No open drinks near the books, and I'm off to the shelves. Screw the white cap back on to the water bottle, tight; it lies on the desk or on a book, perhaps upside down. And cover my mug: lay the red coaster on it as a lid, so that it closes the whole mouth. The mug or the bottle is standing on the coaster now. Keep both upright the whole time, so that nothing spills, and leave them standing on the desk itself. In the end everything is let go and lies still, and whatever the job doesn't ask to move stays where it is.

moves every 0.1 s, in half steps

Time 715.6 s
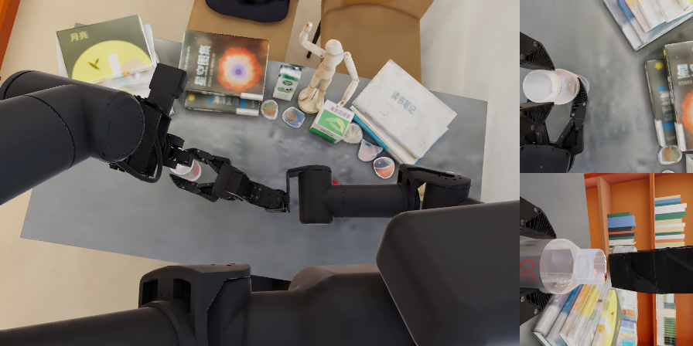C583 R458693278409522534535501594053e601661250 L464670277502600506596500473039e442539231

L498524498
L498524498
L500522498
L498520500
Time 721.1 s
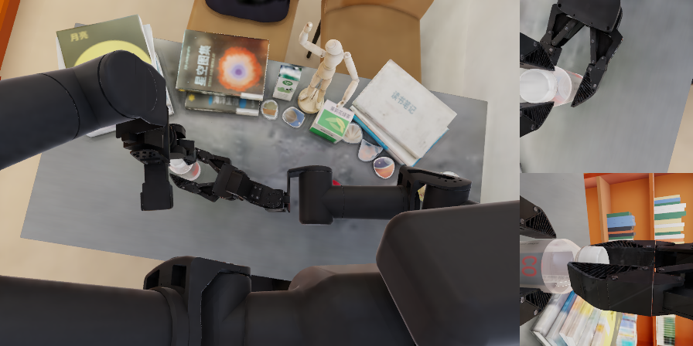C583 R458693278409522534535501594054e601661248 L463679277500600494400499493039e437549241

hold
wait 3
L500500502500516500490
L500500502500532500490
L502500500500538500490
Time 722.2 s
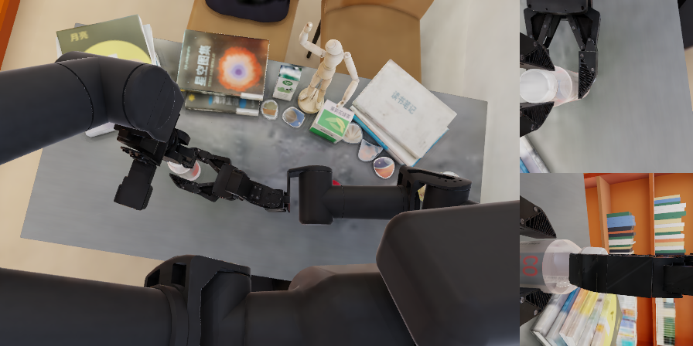C583 R458693278409522534535501594054e601661248 L463679277498600495406500534039e437550243

L502502498498538500490
L504502496498538500490
L504502494500540500490
L506502494500524500490
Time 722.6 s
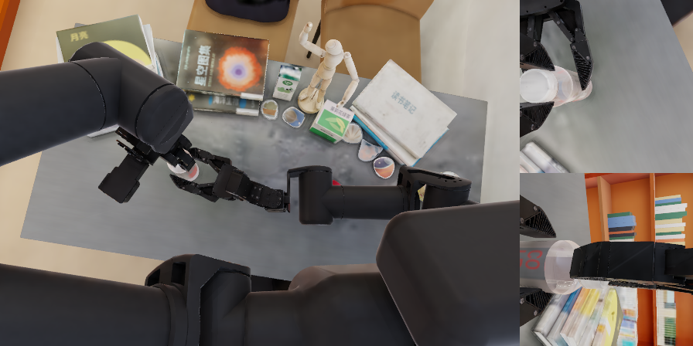C583 R458693278409522534535501594055e601661248 L463679277496600496418499557039e437551244

L504500494498506500490
L502500496
L502502496
L502502496
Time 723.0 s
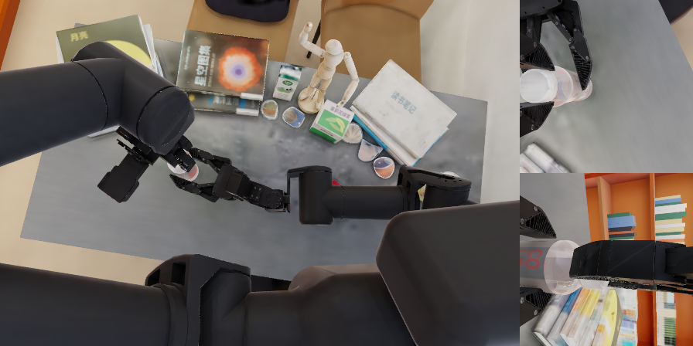C583 R458693278409522534535501594054e601661248 L463679277496600496419500558039e437551244

L502502496
L502502496
L502502496
L502500496
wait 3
R500498502500500500536 L502500498500500500528
R500498502500500500536 L502500498500500500528
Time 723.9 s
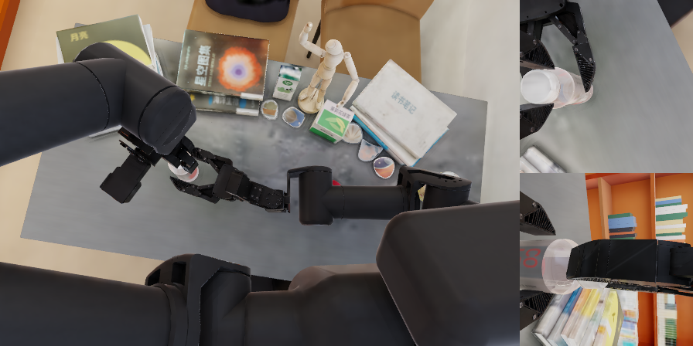C583 R458693277408522533535501594070e601661248 L464679277497600495419501558050e437551245

R500498504500502500528 L494500502500502502522
R500498504500502500510 L492500502500500502508
L494502502
L496502500
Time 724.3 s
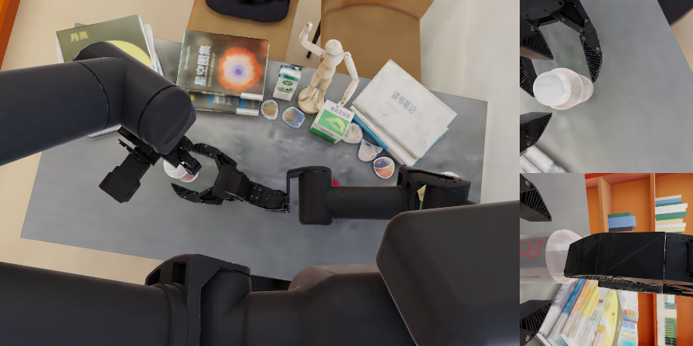C583 R458693278409522534535501594089e601661248 L463679277497600495419500558065e437551245

hold
hold
R518496495 L498484500
R535492488 L500466500
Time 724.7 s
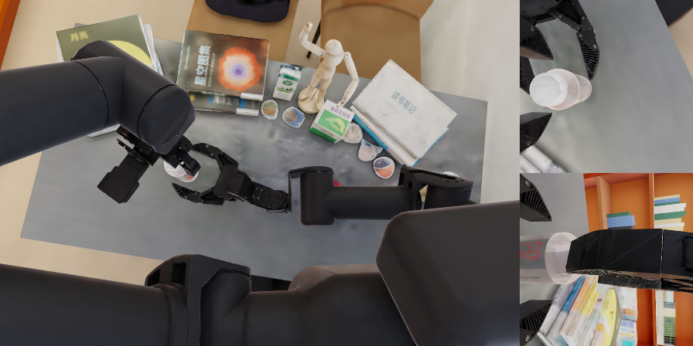C583 R460692277409522534536501593089e604661248 L463677277496600495419500558065e438550244

R553492481 L502446502
R559490475 L502438502
R565490476502498498515 L500442506
R567492478502498494515 L502450506
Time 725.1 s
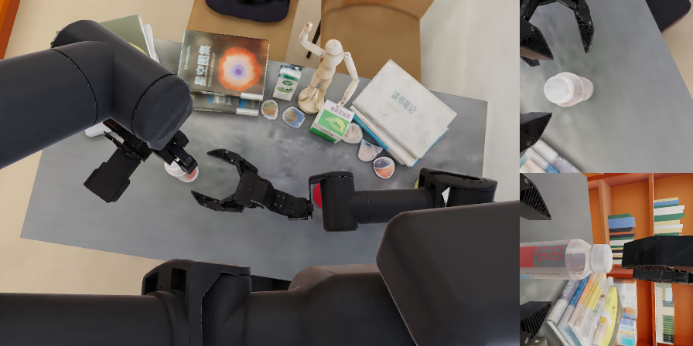C583 R472690273409523534535501594095e615660249 L463667276496600494419500558065e439544238

R568500494509494482512 L502472504
R566504508514492473505 L502488504
R563506517518492469500e546468531
R559504515518490469500e536468530
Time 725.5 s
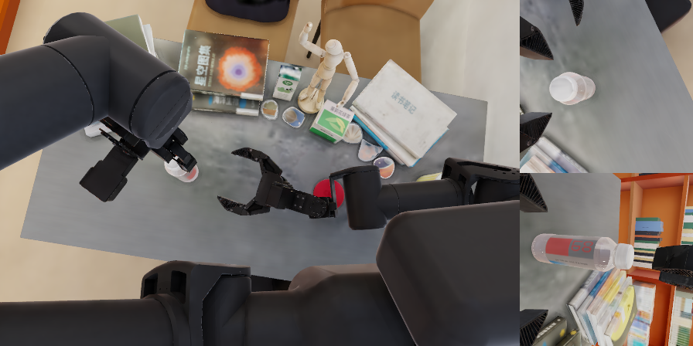C583 R485692273413538532529486595104e625654254 L463664277496600495419500558065e440543236

R557504517518490469500
R555502519518490469500
R553506517518488467500
R553508515518488467500
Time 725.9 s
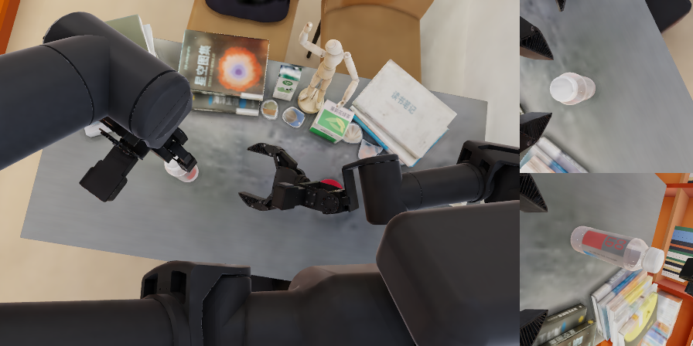C583 R497695276422554531516470594104e629648261 L463664277496600495419500558065e440543236

R553506517518488469500
R551506515516488469500
R551508515516488467500
R549506513516486467500
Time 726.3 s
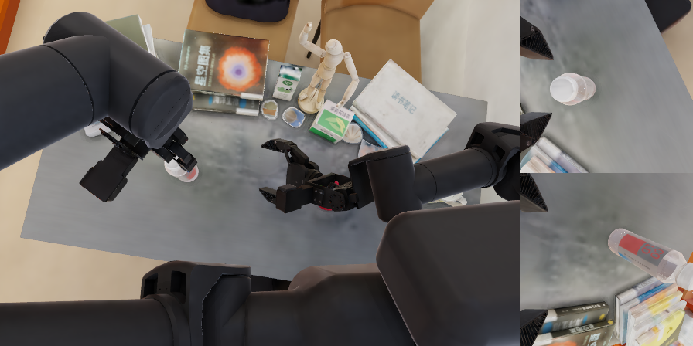C583 R508697278434568531499458591104e629641268 L463664277496600495419500558065e440543236

R550506509516484469500
R549508511516484469500
R552510509514484467500
R552508509514484469500
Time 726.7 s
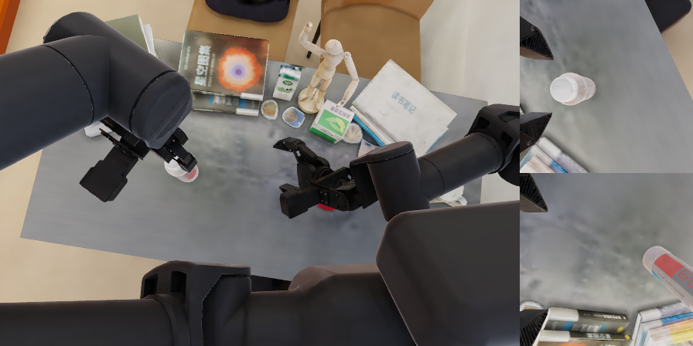C583 R519700280448579532479452585104e625633275 L463664277496600495419500558065e440543236

R554510507512482469500
R556514505510482466500
R558512505510480468500
R558512501508478468500e478422541
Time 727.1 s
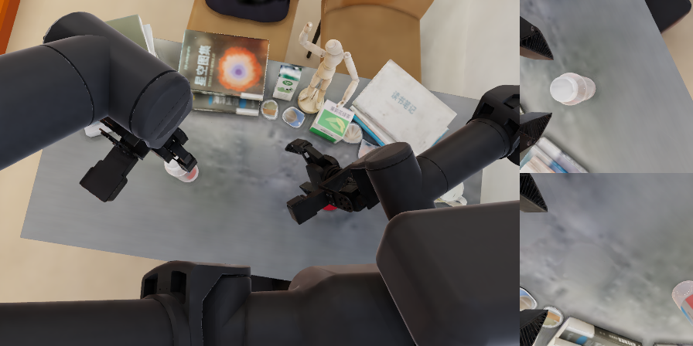C583 R531703279463588530457455579104e622623282 L463664277496600495419500558065e440543236

R564516500504476470500e482406541
R562512501502474472500
R568516494493474476500
R563516485487476481500
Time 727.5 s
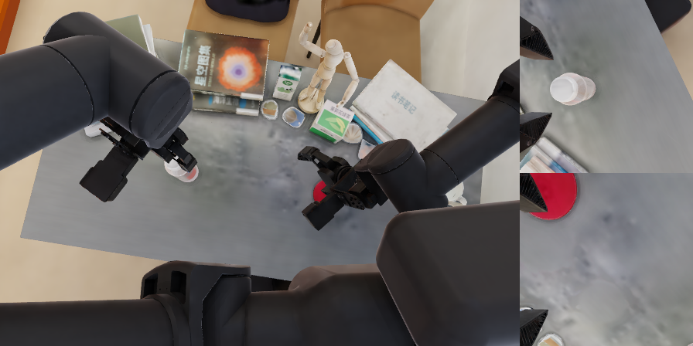C583 R542707275474595519437468570104e620605288 L463664277496600495419500558065e440543236

R563516485481478487500
R557514479474480491500
R551512483470484496500
R541510484470488500500
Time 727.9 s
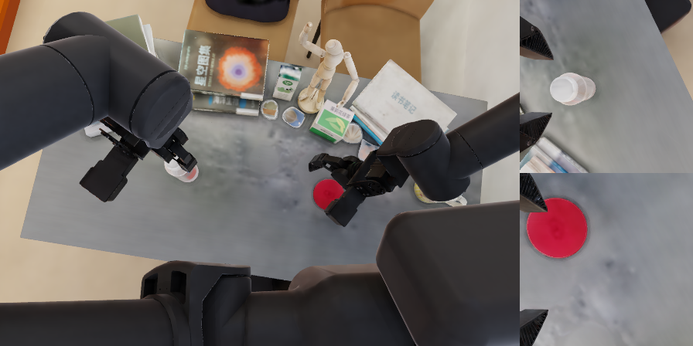C583 R551710267476597495425485565104e627591287 L463664277496600495419500558065e440543236

R530508498484496499500
R520508495486498501500
R515506483480494505500
R519508491480496503500
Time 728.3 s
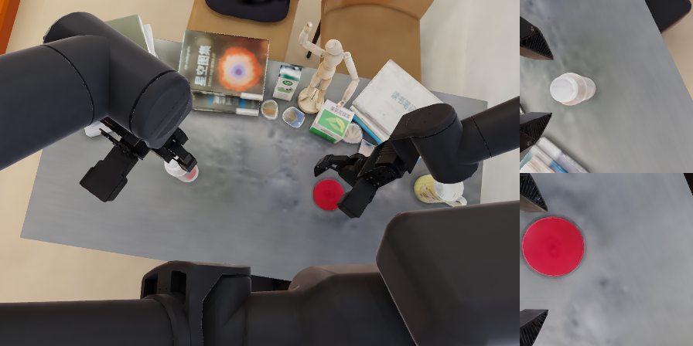C583 R555711264475595480423493563104e633590285 L463664277496600495419500558065e440543236

R514506499490498501500
R508504498492498502500
R509504490488498503500
R510506493488498503500
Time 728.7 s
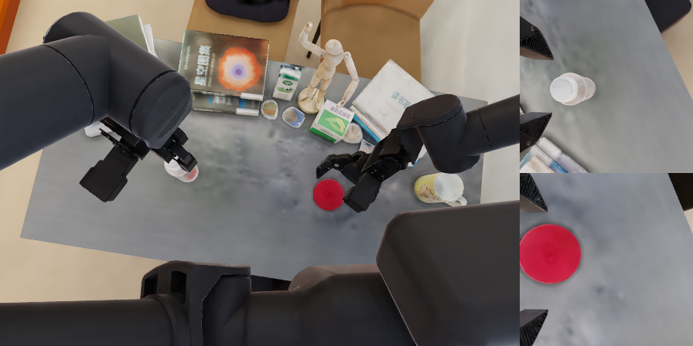C583 R556711262473592472421496562104e636590284 L463664277496600495419500558065e440543236

R513506491486498501500
R511506491486498501500
R508506496492500502500
R506504498
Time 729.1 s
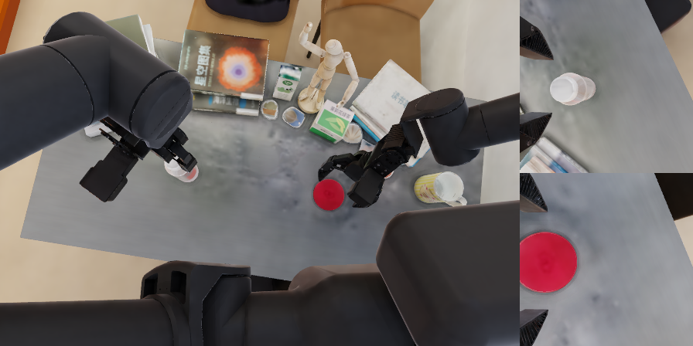C583 R557712260473589465421500561104e637592283 L463664277496600495419500558065e440543236

hold
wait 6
R496518494
R493534488
R493530488
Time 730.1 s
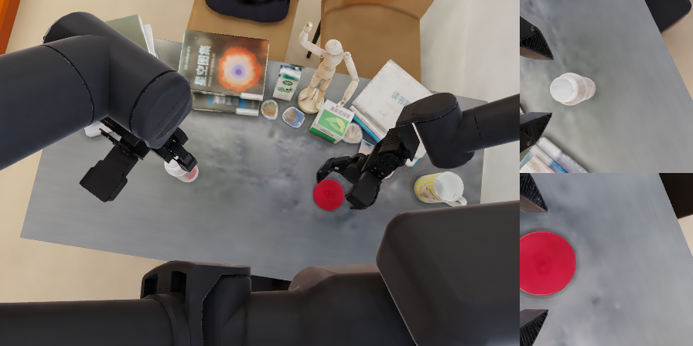C583 R557715259472589465421500561104e636595283 L463664277496600495419500558065e440543236

R494526492
R496524496
R496522496
R498516498
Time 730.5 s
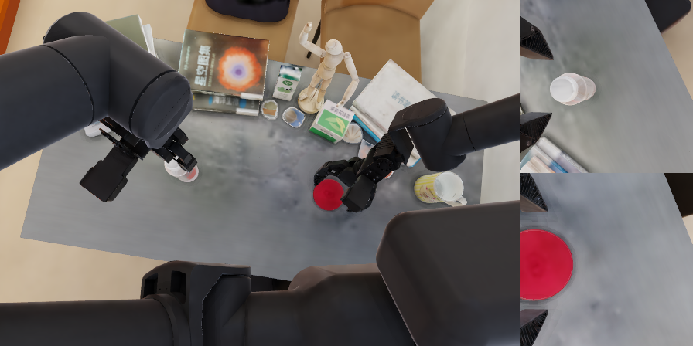C583 R556720257473589464421500561104e634598284 L463664277496600495419500558065e440543236

R498514500500500500494
R498514500500500500494
R498516498500500500494
R500512500
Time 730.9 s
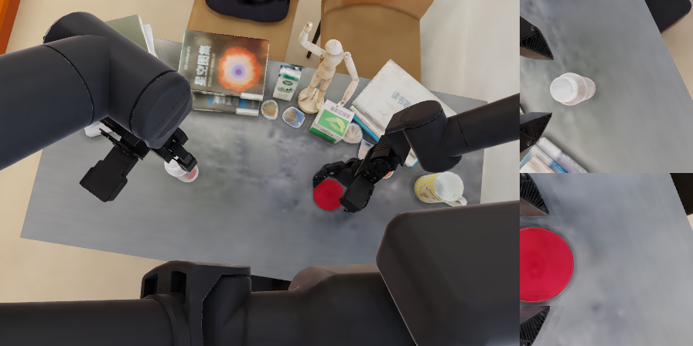C583 R556722257472589464421500561098e633600284 L463664277496600495419500558065e440543236

R500508500
R500508502
R498506500500500500484
R498504500500500500484
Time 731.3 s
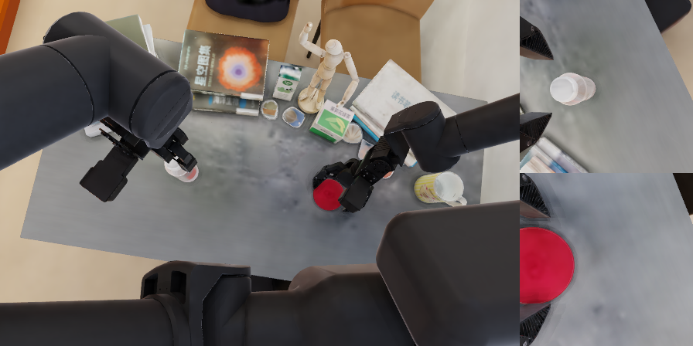C583 R556723257473589464421500561091e633601284 L463664277496600495419500558065e440543236

R498502502500500500487
R500496504500500500495
R500496504
R500498504
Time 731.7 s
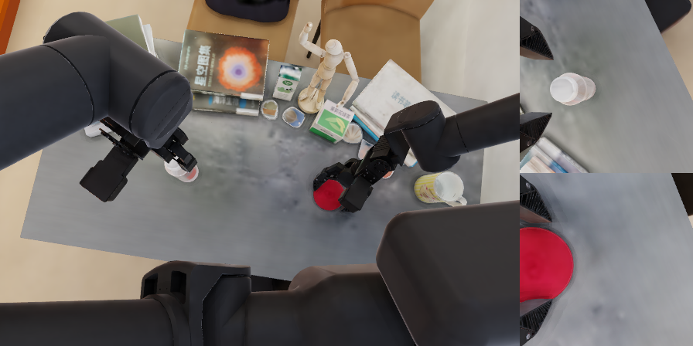C583 R556723257473589464421500561087e633601284 L463664277496600495419500558065e440543236

R500498504500500500506
hold
R500500504
R500500504
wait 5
R500468498500500500490
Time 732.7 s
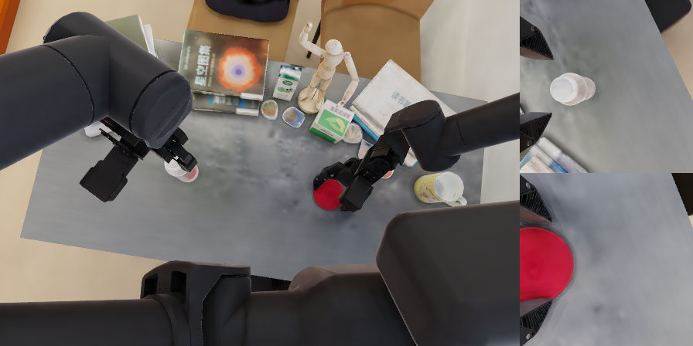C583 R556722257473589464421501561087e633600284 L463664277496600495419500558065e440543236

R502436496
R519426479502486502504
R536432460502474502500
R551452451500468500500
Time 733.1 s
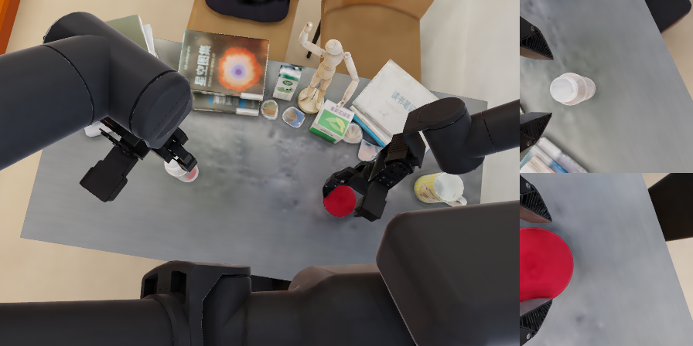C583 R561709251477589461414500551087e638590282 L463664277496600495419500558065e440543236

R553468455500466500500
R556478459500464500490
R556482461500462500504
R556486471500462498500
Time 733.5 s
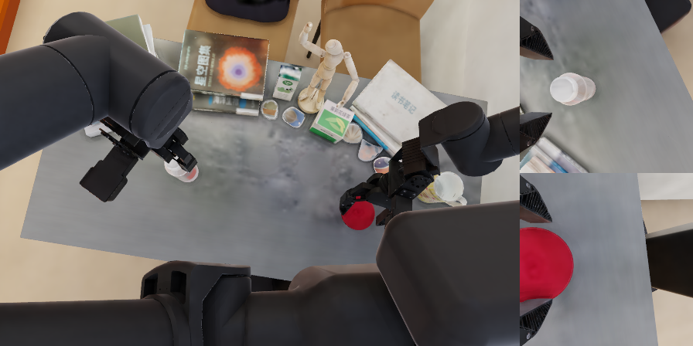C583 R572705243488589456404500526087e639584281 L463664277496600495419500558065e440543236

R555488475500460498500e504484494
R555490483500460500490e504486496
R553490487500462500490
R554492499502462498504
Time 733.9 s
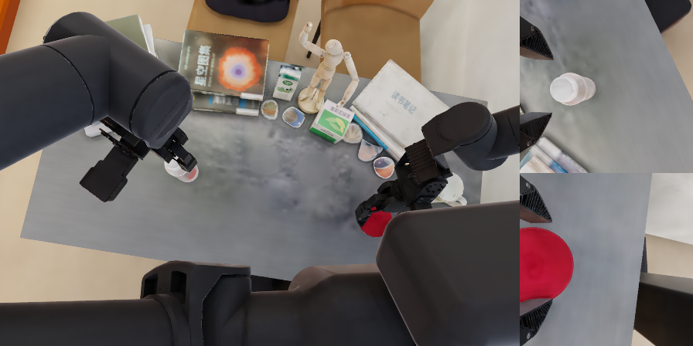C583 R583703240501589454400500498087e639580281 L463664277496600495419500558065e440543236

R554490503502460500500
R552490509500460500500
R551490513500462498500
R551490523502460498500
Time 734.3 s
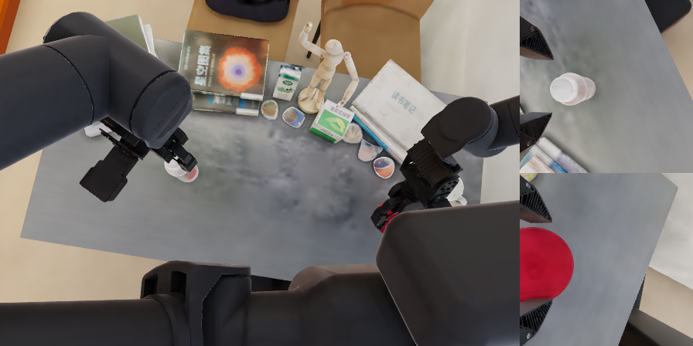C583 R594700241514589456405500469087e636577282 L463664277496600495419500558065e440543236

R551488525502460500500
R550488533502460500500
R550488537500462500500
R548486545500462500500
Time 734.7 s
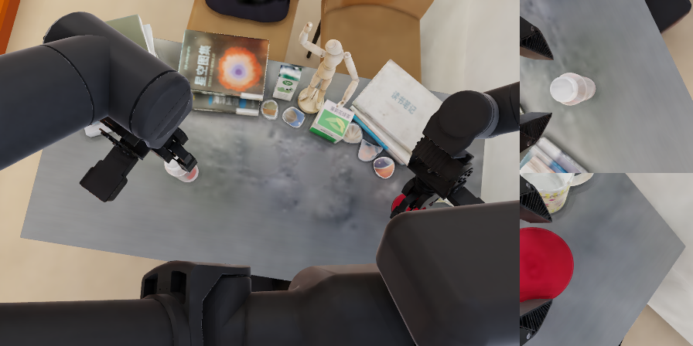C583 R605698247525589462418499443087e633573282 L463664277496600495419500558065e440543236

R547484549502462500500
R545484553502462500500
R543484552502464500500
R522490535502480500500
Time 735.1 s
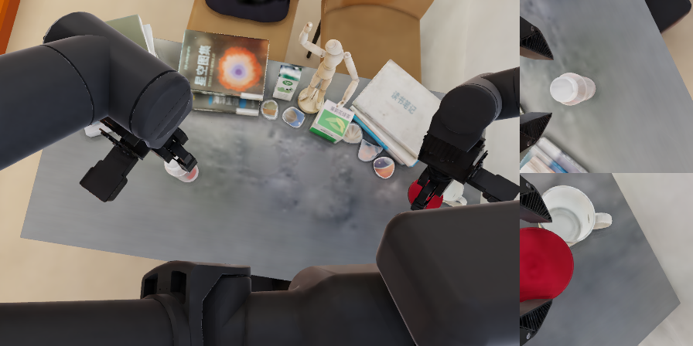C583 R614695257534589470434500425087e631570282 L463664277496600495419500558065e440543236

R518490531502484500500
R526490533500480500500
R524490535500480500500
R511496521500488500490
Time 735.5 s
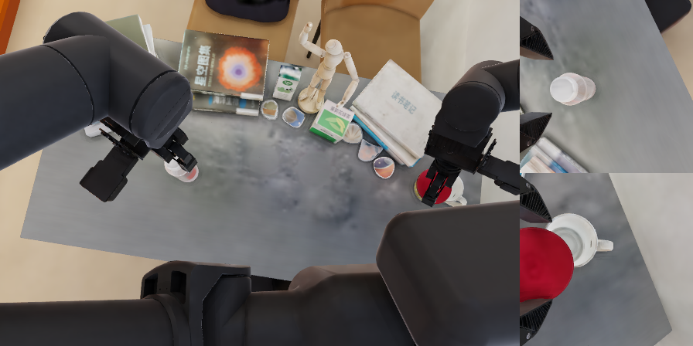C583 R619693262538589474444500417087e631569281 L463664277496600495419500558065e440543236

R509496517502492500490e512506497
R513496519502490500504e514504495
R511498517500492502500
R507498512500494502500
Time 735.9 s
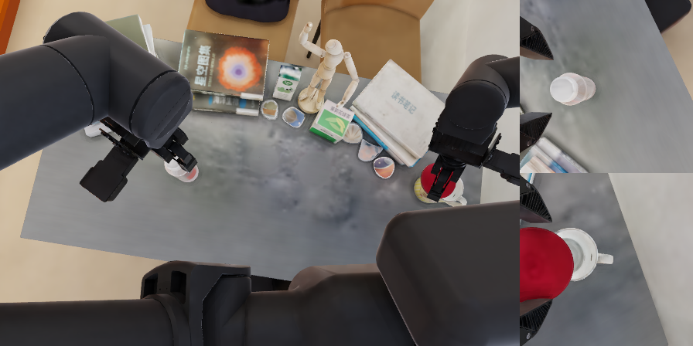C583 R621692266539589477449500414087e633570281 L463664277496600495419500558065e440543236

R507498510500494500500
R507496510500494500500
R507496512500494500500
R507498514500494500500
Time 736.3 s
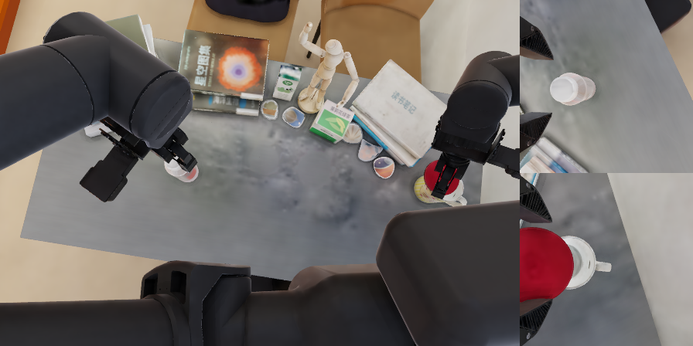C583 R623691268540589478453500412087e634570280 L463664277496600495419500558065e440543236

R503500510
hold
hold
hold
R519506485
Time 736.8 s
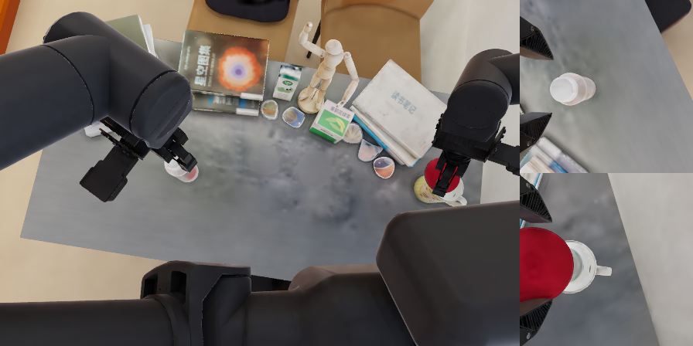C583 R624691269540589479454500411087e634570280 L463664277496600495419500558065e440543236

R537510476
R531506478
R523510483500500500490
R523514487502500500504
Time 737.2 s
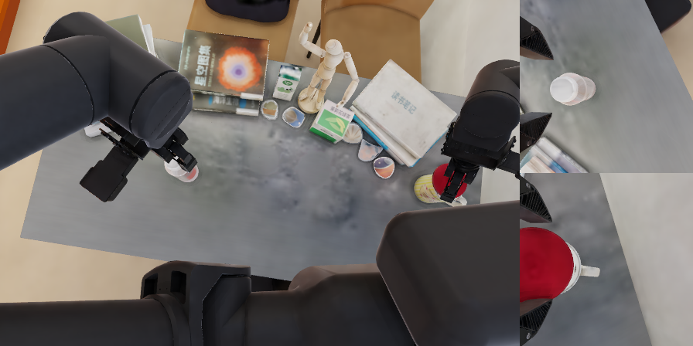C583 R629693265540589480454500411087e640571278 L463664277496600495419500558065e440543236

R519512485
R513514487
R511516491
R509516490498500500490
